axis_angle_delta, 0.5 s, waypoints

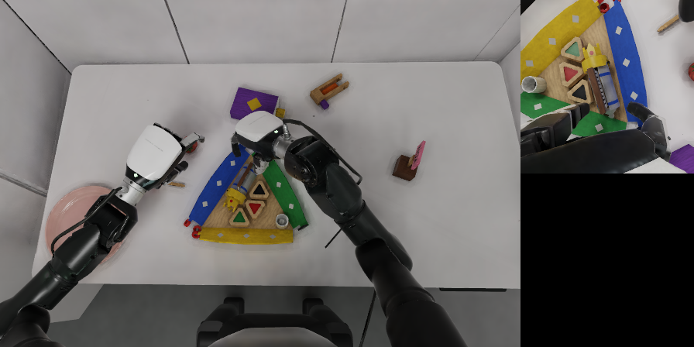R 433 41 82, -28 19 -94, 71 70 -7, 48, tips -13 118 172, -10 189 169, -14 119 104, -35 126 109, -55 129 107. L 445 161 122, 41 -30 -86, 64 -58 51, 56, tips 4 111 177, 2 190 172, 10 120 106, 31 124 110, 49 127 105. Camera 150 -7 849, 32 2 -95, -2 -100 -3

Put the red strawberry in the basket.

right position: -0.1 0.0 -0.1; rotation: -0.79 -0.15 0.60 0.2; gripper: 5.5; thumb: 0.0 0.0 0.0; index: 0.0 -0.1 0.0
left position: 4.2 1.9 -3.3; rotation: -0.03 0.87 0.49 28.7; gripper: 6.7; thumb: 0.0 -0.3 0.0; index: 0.0 0.3 0.0
